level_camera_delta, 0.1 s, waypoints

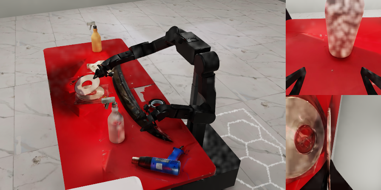R -359 1107 1842, -63 36 -69, -24 -93 -26, 3. L -22 1117 1316, -86 38 -33, -35 3 94, 99. Camera 1208, 0 56 83, 100 0 0

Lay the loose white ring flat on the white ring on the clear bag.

R510516499501499499497 L500500500500500500499
